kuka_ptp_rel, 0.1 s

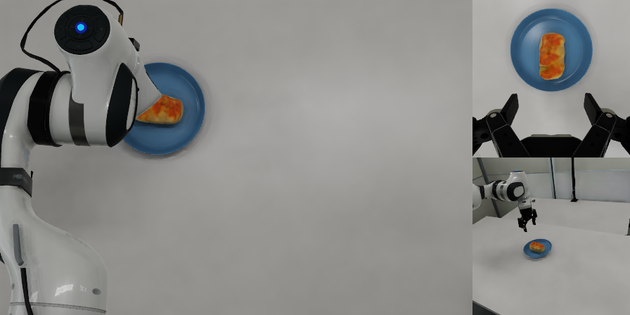R joints 8 24 -7 -80 3 104 93, 683 36 176, 1 1 -100, -100 2 -1, 88. Camera 464 -177 1195, 11 1 -99, 8 -100 0

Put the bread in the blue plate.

PTP_REL {A1 -0.03, A2 0.00, A3 -0.01, A4 -0.08, A5 0.01, A6 0.06, A7 -0.04}
